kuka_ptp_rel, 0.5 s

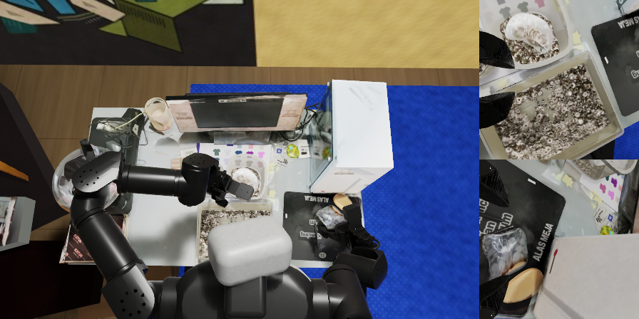R joints 37 -9 -20 -150 23 66 55, 269 -326 106, 54 18 -82, 31 -95 0, 92. L joints -94 40 -107 -129 36 57 -42, 327 55 157, -7 -20 -98, -91 41 -2, 33. Camera 56 12 1381, 32 0 -95, 1 -100 0

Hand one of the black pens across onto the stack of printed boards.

L: PTP_REL {A1 3.22, A2 26.19, A3 7.29, A4 -16.30, A5 22.25, A6 -2.13, A7 19.56}
L: GRIP(31.9)
